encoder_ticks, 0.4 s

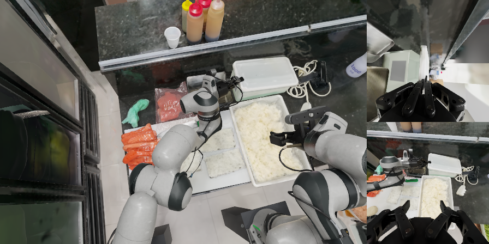R joints -1 -65 -9 -164 -7 128 -7, 349 -354 384, 48 -1 -88, 3 -100 2, 89. L joints -30 71 -20 -50 -98 151 41, 686 -365 170, 29 -94 -20, 0 -21 98, 5. Camera 216 50 1144, 31 -8 -95, -24 -97 0
2039,1313,1946,182,1974,3502,1973,89,1707,2853,1822,1481,935,3764,2514,5

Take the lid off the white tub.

2039,1313,1946,182,1974,3502,1973,89,1758,2740,1776,1331,894,3780,2577,0
